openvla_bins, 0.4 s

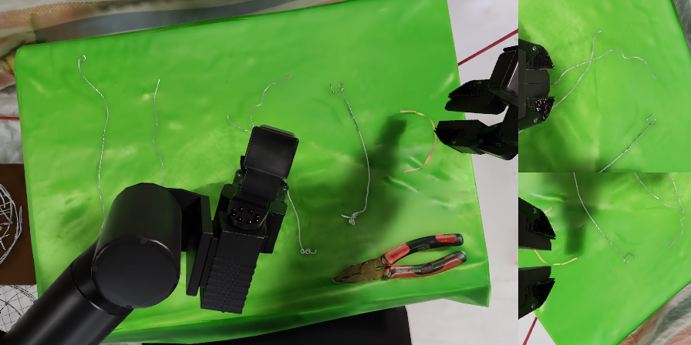R 266 -79 683, -40 -13 91, 39 -92 4, 19. L 3 14 715, 12 -30 95, 95 30 -3, 0. Camera 773, -1 -6 -100

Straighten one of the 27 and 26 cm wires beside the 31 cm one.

136 137 108 128 128 128 63 128 128 129 128 128 128 0
